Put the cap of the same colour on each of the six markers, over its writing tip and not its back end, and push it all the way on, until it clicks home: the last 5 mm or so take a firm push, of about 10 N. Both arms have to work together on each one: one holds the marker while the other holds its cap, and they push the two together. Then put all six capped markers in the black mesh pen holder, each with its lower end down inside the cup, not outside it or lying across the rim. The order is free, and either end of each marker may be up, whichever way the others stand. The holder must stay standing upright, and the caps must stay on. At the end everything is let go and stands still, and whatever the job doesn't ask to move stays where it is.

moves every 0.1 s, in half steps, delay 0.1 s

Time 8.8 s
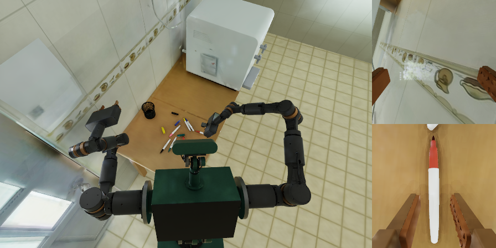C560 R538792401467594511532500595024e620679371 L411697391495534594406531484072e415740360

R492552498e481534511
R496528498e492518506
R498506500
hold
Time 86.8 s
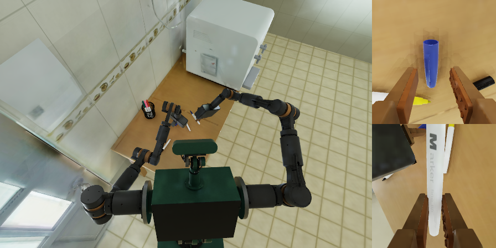C560 R524769409450586488574549546009e608671367 L492795421495596527424479561025e458756341

L500518500e498508496
L500504500
hold
hold
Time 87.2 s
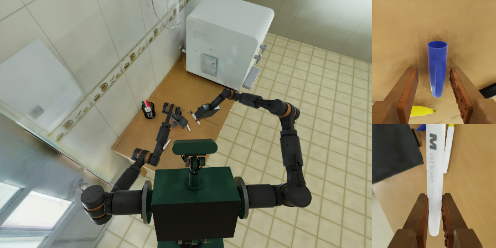C560 R524769409450586488574549546009e608671367 L492798421496596527425479563025e458757340

hold
hold
L500502500500500500475
L500504500500500500475
L500502498500500500483
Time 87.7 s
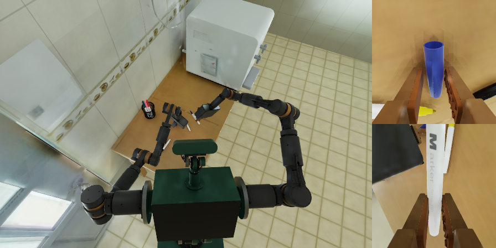C560 R524769409450586488574549546009e608671367 L492798421496596527425479563015e458757340

L500500500500500500489
L500500500500500500489
L500500500500500500489
L502476500
L500450500
L500462502503454486490
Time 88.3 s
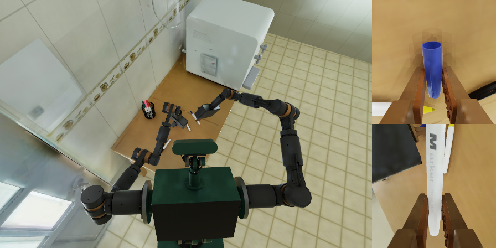C560 R524769409450586488574549546009e608671367 L492796421495596527425479563012e458756340

L500488502505408474490
L502500498505400472490
L504500498505400472490
L504500498505398472490
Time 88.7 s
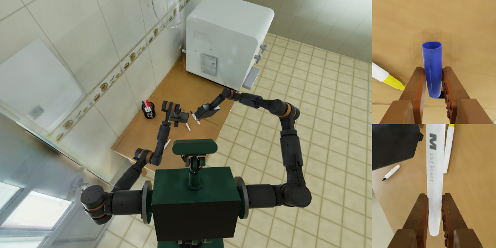C560 R524769409450586488574549546009e608671367 L491792422495596527400494503012e461754339

L504500498503400472490
L514484509507446468490
L525466521513492469490
L525464523513498469490
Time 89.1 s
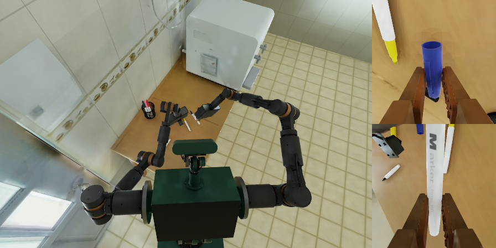C560 R524769409450586488574549546009e608671367 L493790423502595531414518451012e464754337

L525462525513498469490
L525462523513500471490
L525460523513500471490
L525460525513498469490
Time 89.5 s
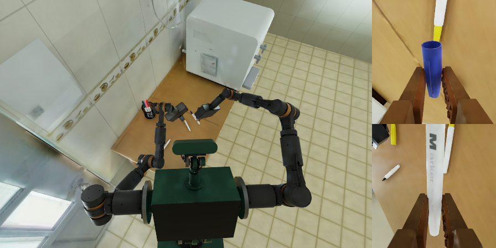C560 R524769409450586488574549546009e608671367 L499781429524588540422542454012e464757335

L525460525513498469490
L523464523513500471490
L525462523513500471490
L517474515509498478490
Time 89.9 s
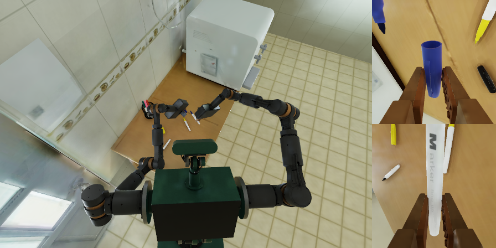C560 R524769409450586488574549546009e608671367 L504773434541577549433562459012e464758333

L512484509507500486490
L506494504502500494490
hold
hold
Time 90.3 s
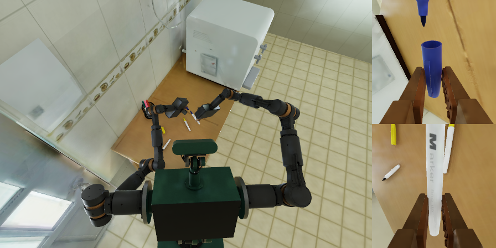C560 R524769409450586488574549546009e608671367 L507769436549569553441571462012e465759332

hold
R498500498 L502498498
R496500498 L502500496
R496500498 L502500496
R496500498 L502500496
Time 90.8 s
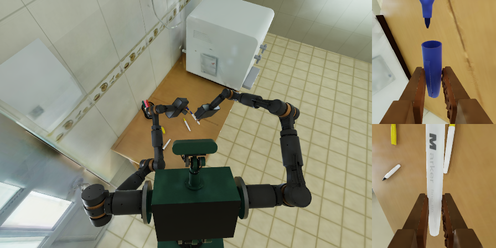C560 R524769408450586488574549547009e608671367 L507768436549569553441571462012e465759332

R496500498 L504500496
R496500498 L502500496
R496500498 L502500496
hold
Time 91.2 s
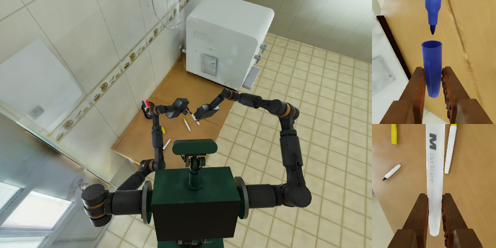C560 R523769408450586488573549547009e607671367 L507768435550569553441571462012e466759331

hold
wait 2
R500498500 L500500498
R502498500 L502500496
L506500492
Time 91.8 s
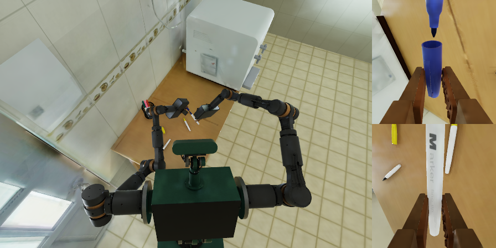C560 R523769408450586488573549547009e607671367 L508768435549569553441571462012e466759331

L506500490
L507500488
L507500488
L506500490
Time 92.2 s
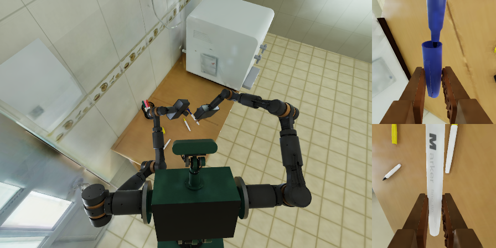C560 R523769408450586488573549547009e607671367 L509768433549569553441571462012e467760329

L506500492
L504500494
R498500502 L504500494
R496500504 L504500494
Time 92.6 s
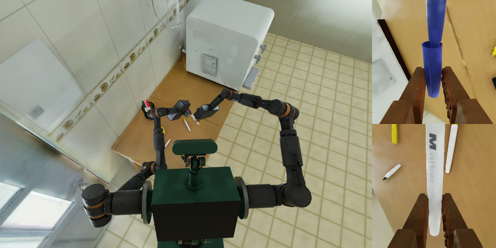C560 R523769408450586488573549547009e607671367 L510768431549569553441571462012e468760328

R498498508 L504500494
R496500506 L504500494
R496500504 L502500494
R498500504 L502500494
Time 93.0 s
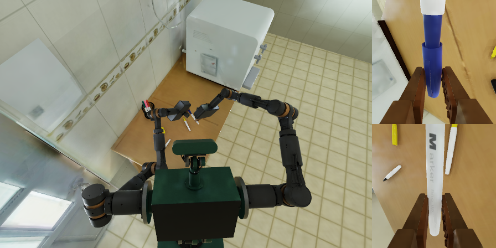C560 R523769409450586488574549547009e606671367 L510769430549569553441571462012e469760327

R498500504 L504500496
R496500504 L504500496
R496500506 L502500496
R496500506 L502500494
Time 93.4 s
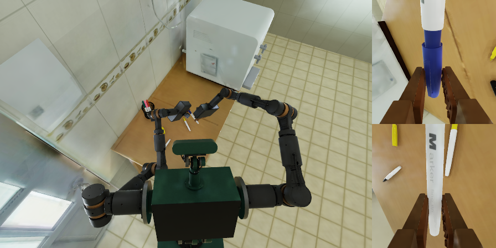C560 R522769409450586488573549547009e606672368 L511769430549569553441571462012e469761326

R496500504 L504500494
R496500504 L504500496
R498500504 L504500494
R496500504 L504500494
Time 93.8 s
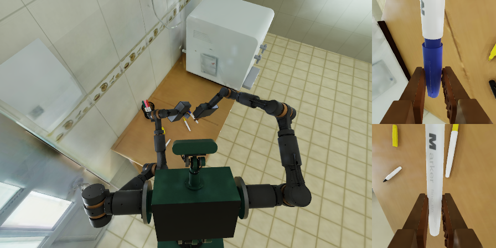C560 R522769410450586488573549547009e605672368 L511769429549569554441571462012e469761326

R498500504 L504498494
L502500498
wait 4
R498500502500502500515
R498500502500502502515
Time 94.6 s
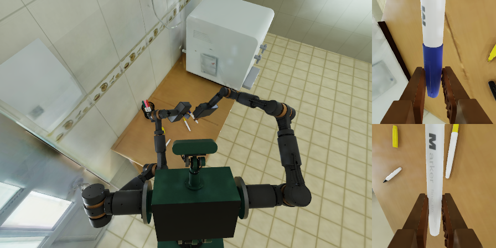C560 R521769410450586488573549547009e604673368 L511769429549569554441571462012e470761325

R500498502500500502510
hold
hold
hold
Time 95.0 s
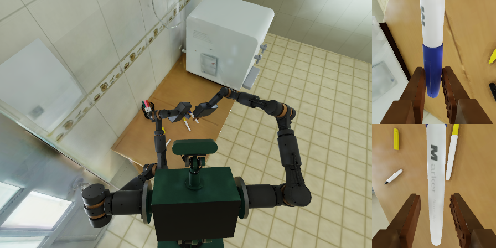C560 R521769411450586488573550547023e605673368 L512768428549569553441571462012e470761325

R518470505
R536440508
R539430512
R539430512
R522460507
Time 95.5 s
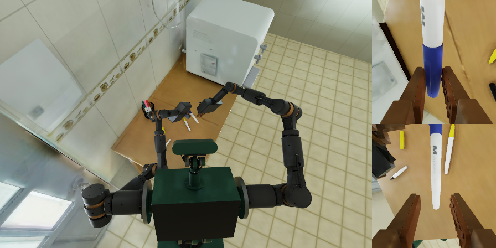C560 R527758412449585487573550546023e609667366 L512768428549569553441571462012e470761325

R506488504
hold
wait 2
L484498509504498504490e492506504
L436490535515490515490e471518513
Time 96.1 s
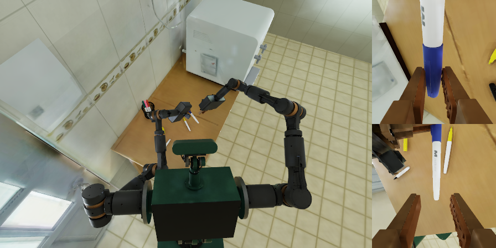C560 R529753413449585489573550547023e611664364 L512768428549569553441571463012e468762326

L379478564531482527490e443534523
L334464578542478540490e416544530
L308446575549476554490e390550533
L309430557551476560490e372550530
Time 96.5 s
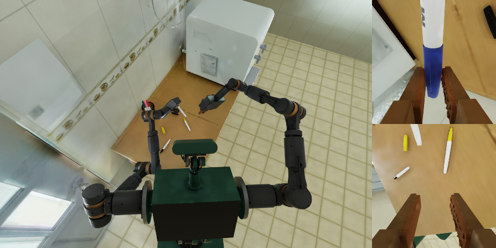C560 R529753413449585489573550547023e611664364 L490763439530564571432567469012e459767329

L326418536555482567490e357548519
L355426513551488568490e349542509
L392438491545496568490e352534497
L429456479535502560490e366522488
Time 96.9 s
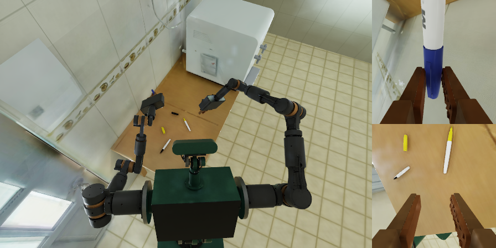C560 R529753413449585489573550547023e611664364 L452745447492530595407533482012e427778333

L455478472528504551490e383514484
L473492475518504539490e411506484
L485500483509502524490e448502490
L492500496504500508490e480500495
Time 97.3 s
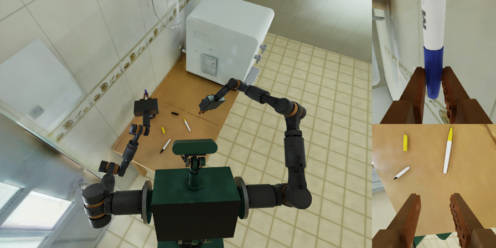C560 R529753413449585489573550547023e611664364 L443741442488508599401503487012e405781331

hold
hold
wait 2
L498534502e497512484
L496608500500498500490e495538444
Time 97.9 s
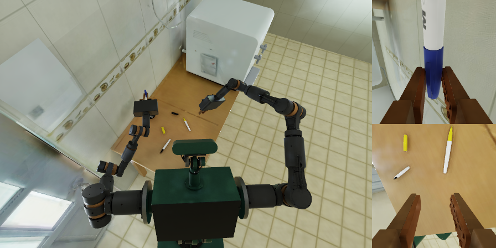C560 R529753413449585489573550547023e611664364 L443741442488506599401501488012e403782329

L500668490e494554416
L507642482e495540430
L507570488e498518466
L502516496
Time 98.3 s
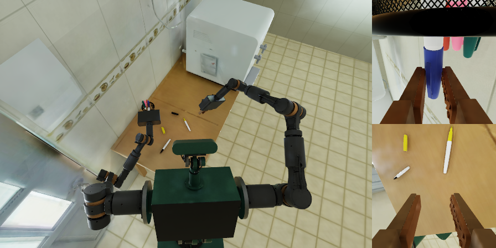C560 R529753413449585489573550547023e611664364 L443768440487507599401501487012e402790317

hold
hold
hold
L500498500500502500514
L500498500500502500514
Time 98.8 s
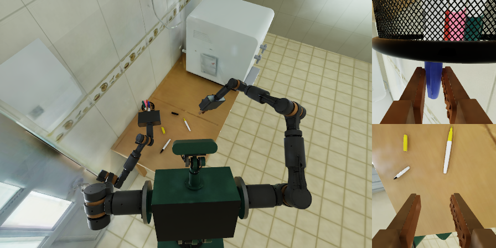C560 R529753413449585489573550547023e611664364 L443768440487507599401500487012e402790316

L498500500500500500510
hold
hold
hold
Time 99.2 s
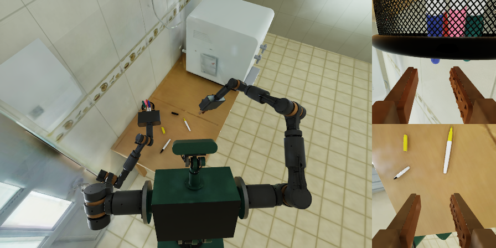C560 R529753413449585489573550547023e611664364 L443768440487507599401501487025e401790316

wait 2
L503460486
L505420470
L506402466
L504404468
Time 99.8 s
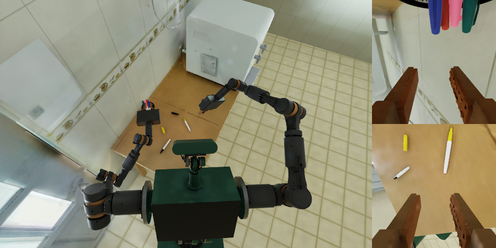C560 R529753413449585489573550547023e611664364 L443758436488507599401501487025e401789319

L504406468
L508404466
L505444482
L502482496
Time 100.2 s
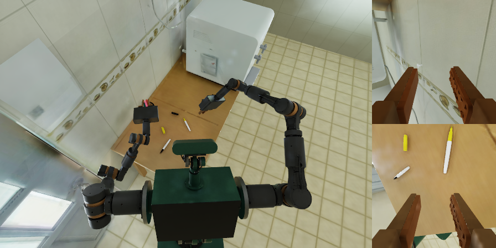C560 R529753413449585489573550547023e611664364 L444740430487507599401500487025e403785325

hold
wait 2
R500518504500502494500e486506503
R493564512501504480500e449526510
R481610519504508466500e407550514
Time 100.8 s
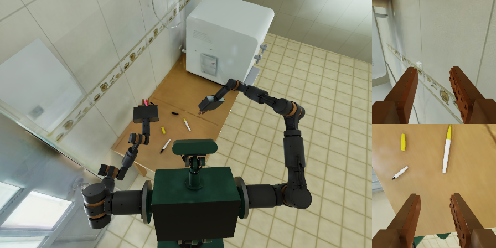C560 R529757414452587489576547546023e607666365 L444737429488506599401501488025e404784326

R467638522510510456500e377570508
R449636520518506457500e362582496
R429614513524504463500e363582480
R418586504527502471500e377574468
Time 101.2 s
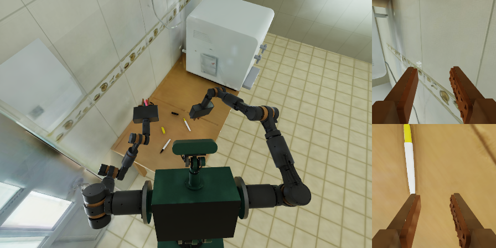C560 R522784419480598501589517542023e583680365 L444737429488506599401501488025e404784326

R420554496523498483500e408558466
R442528493514496491500e443536475
R476508495506498496500e478514489
R494502498
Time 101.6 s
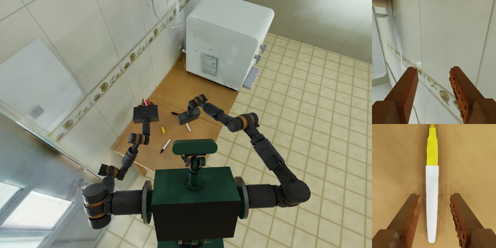C560 R508794419492599515590500544023e566691360 L444737429488506599401501488025e404784326

hold
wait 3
R500510502e498510502
R498530502500504500500e496528502
R496534502e494530502
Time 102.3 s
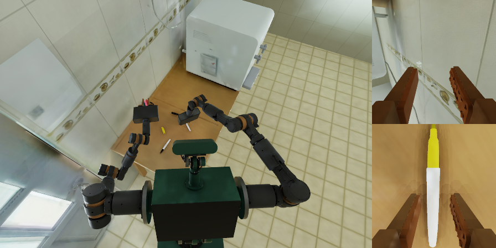C560 R508796420492598515590500543023e565692360 L444737429488506599401501488025e404784326

R498518500e496518502
R500504498
hold
hold
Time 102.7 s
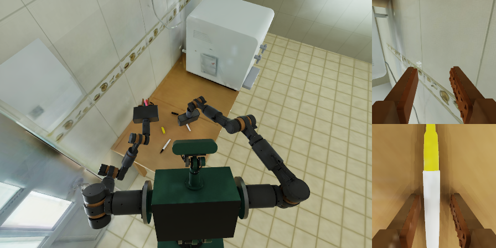C560 R508799420493599516591500542023e565696360 L444737429488506599401501488025e404784326

hold
R500500500500502500476
R500498500500502500476
R500498502500500500485
R500500500500500500490
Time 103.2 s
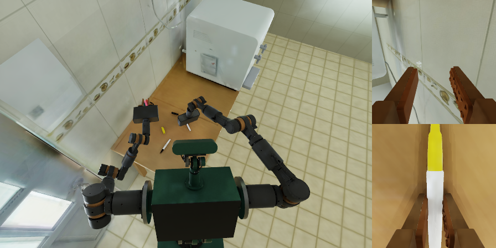C560 R508799420493599516591500541010e565696360 L445737429488506599401501488025e404784326

R500502498500500500490
R500498502500500500490
R500476500
R500454500
R519444483493494512490
R538436466485488521490
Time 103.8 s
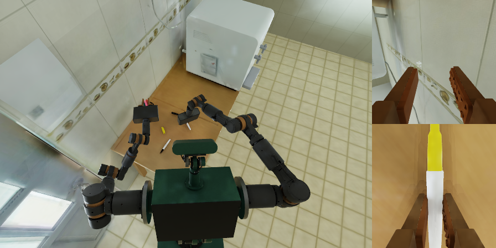C560 R508794418491599514590502543010e567691360 L445737429488506599401501488025e404784326

R552434458481488523490
R548434458483488525490
R548434460485486523490
R548436460483486523490
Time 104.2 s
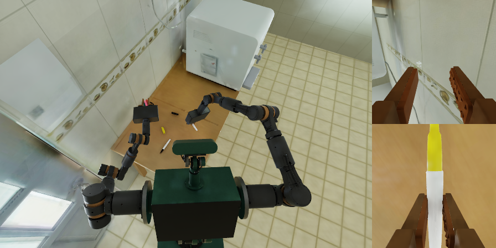C560 R518781409473596500583523550010e588674364 L445737429488506599401501488025e404784326

R548436460483488525490
R548436460483488525490
R548436460483488523490
R548436460483488523490
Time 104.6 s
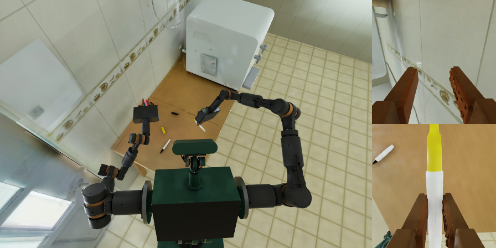C560 R528767400457589484571544554010e611668366 L445737429488506599401501488025e404784326

R548438458483488525490
R546438460483488525490
R548436458483486523490
R550438460483486523490
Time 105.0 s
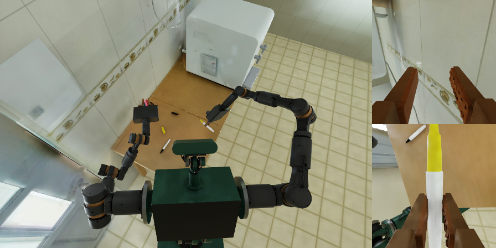C560 R538752390445577468556563554010e629667364 L445737429488506599401501488025e404784326

R527466479489494514490
R506492498
hold
hold
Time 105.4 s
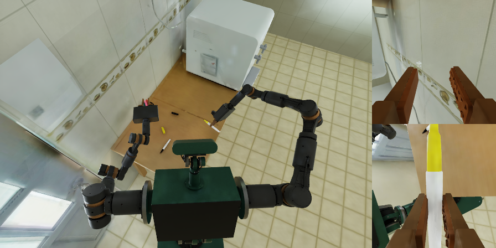C560 R543746387440570461548570552010e637668363 L445737429488506599401501488025e404784326

hold
L498510504496498498500e506500502
L489542514480494489500e518498507
L485580519463490478500e533494514
L491610516449486472500e549490518
L508630498437486467500e559486521
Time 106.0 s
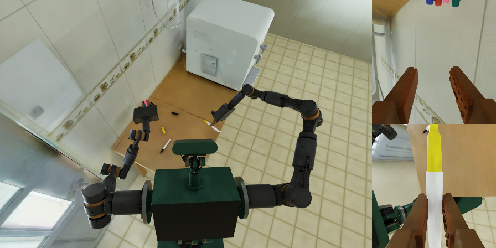C560 R543746387440570461548570552010e636668363 L442751432484528595402508481025e409783328

L533642476428490463500e567482523
L558634449426496462500e565482519
L578614426426500462500e565480515
L586588412431504467500e559480513
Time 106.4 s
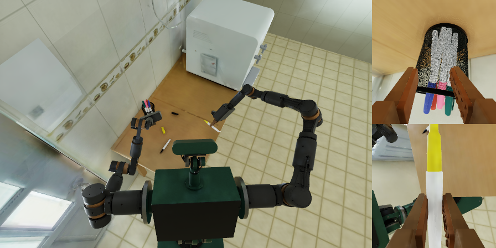C560 R543746387440570461548570552010e636668363 L450781424493577563408519467025e423780332

L582562410441508473500e550482508
L566534425455508480500e540484506
L538514456474504489500e524490505
L515504485490502496500e510496502
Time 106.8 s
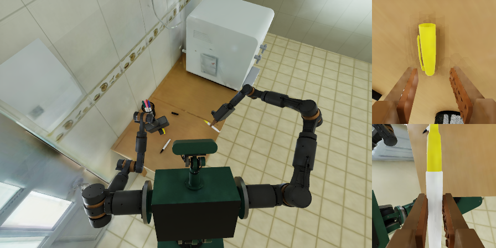C560 R543746387440570461548570552010e636668363 L465793406511596527409521463025e432776334

hold
hold
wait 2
L502510502e500504496
L504528508e498508492
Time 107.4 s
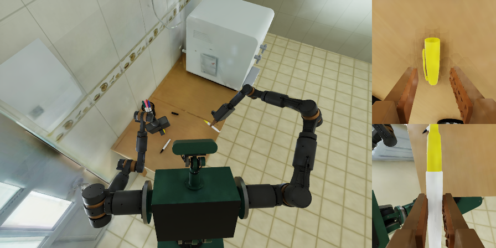C560 R543746387440570461548570552010e636668363 L466794405512596525410521463025e434776334

L504532508500502500500e498508490
L502518502e500506494
L500504500
hold
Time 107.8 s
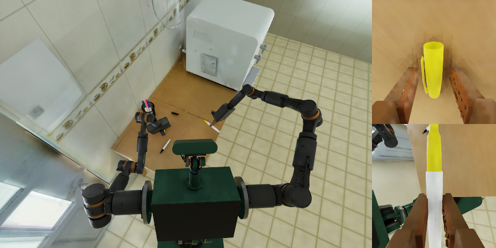C560 R543746387440570461548570552010e636668363 L467798406513596525410521463025e434777333

hold
hold
L500502500500500500475
L502504500500500500475
L500502500500500500484
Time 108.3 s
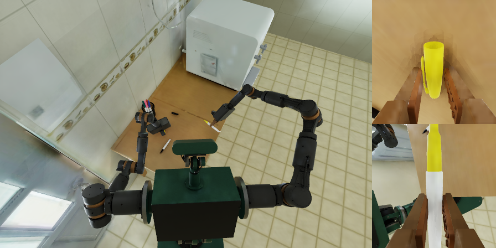C560 R543746387440570461548570552010e636668363 L467798407513596525410521463017e434777333

L500500500500500500489
L500500500500500500489
L500500498500500500489
L500476500
L500450500
L532440500509494488490
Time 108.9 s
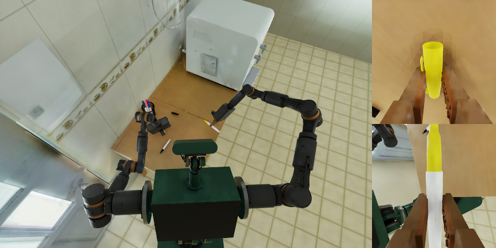C560 R543746387440570461548570552010e636668363 L467796406512596524409521463012e434776334

L566440499515488479490
L576444496515486475490
L576442494517486475490
L574444493517486475490
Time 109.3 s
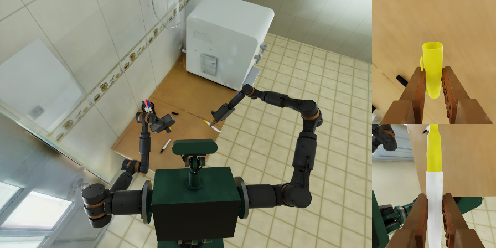C560 R543746387440570461548570552010e636668363 L480782406524590535417538459012e442775333

L576442494517486475490
L574444493515486477490
L576442494517486475490
L574444491517486475490
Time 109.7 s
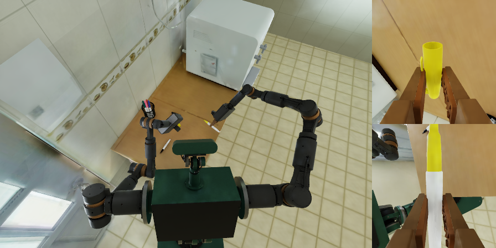C560 R543746387440570461548570552010e636668363 L493771405534581548429556456012e451775327

L576446492515486475490
L576444492515486477490
L576444492515486477490
L574444491515488475490
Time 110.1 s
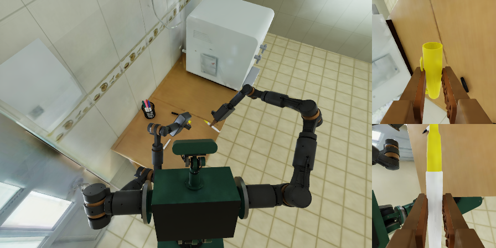C560 R543746387440570461548570552010e636668363 L512757404542564564449575458012e462775318

L574442491517486475490
L554460493511490482490
L534476496506496490490
L514490499504498494490
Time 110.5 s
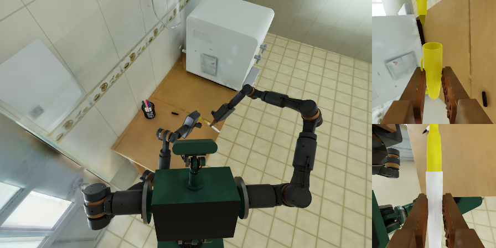C560 R543746387440570461548570552010e636668363 L525746403546550574465586463012e469774311

L504500498
L500500500
hold
hold
